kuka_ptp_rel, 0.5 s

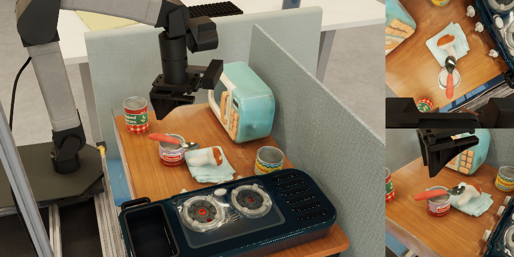R joints 3 87 69 -69 4 38, 238 25 151, 6 -7 -100, -58 -82 2, 43. Camera 52 -715 692, 26 74 -62, 95 -33 1

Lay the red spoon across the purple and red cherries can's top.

PTP_REL {A1 0.05, A2 0.10, A3 0.25, A4 -0.03, A5 0.00, A6 0.05}
GRIP(42.9)
